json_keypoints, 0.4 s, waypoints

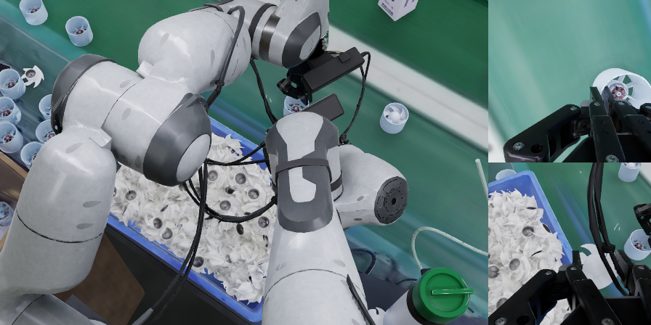R 513 231 188, 27 69 -67, 93 -37 -2, 39. L 688 274 43, -7 -16 -98, -93 37 0, 6. Camera 61 -18 1220, 33 24 -91, 59 -81 0
{"right": {"points": [481.1, 148.0, 269.3, 486.0, 241.7, 188.9, 540.3, 219.8, 188.0]}, "left": {"points": [695.7, 293.2, 161.1, 675.6, 278.4, 43.0, 699.5, 268.8, 42.9]}}

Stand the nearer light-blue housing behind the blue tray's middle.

{"right": {"points": [481.5, 147.7, 268.5, 504.6, 234.2, 187.9, 523.4, 226.5, 187.7]}, "left": {"points": [696.7, 294.7, 158.9, 669.9, 283.2, 40.6, 708.6, 267.6, 40.8]}}
